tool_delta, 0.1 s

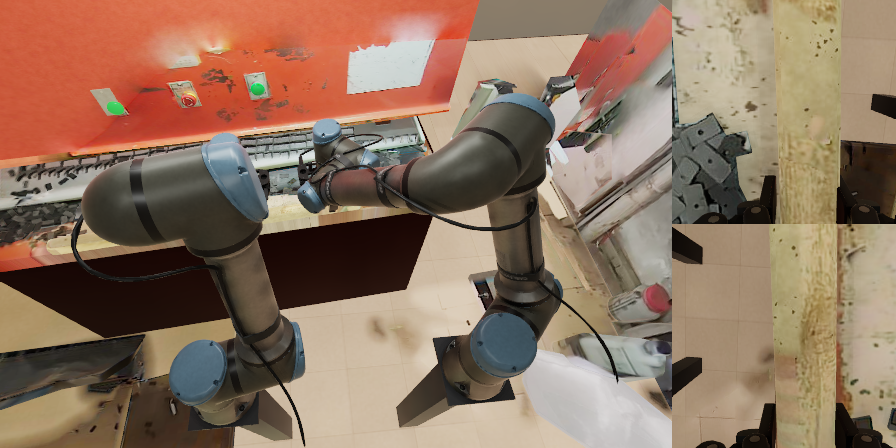R -26 939 709, 0 100 0, -16 0 99, 40. L -289 940 666, 0 100 0, 16 0 -99, 39. Camera 967, -1 83 56, 100 1 0

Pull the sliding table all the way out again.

R500490499500500500500 L500510501499500500501
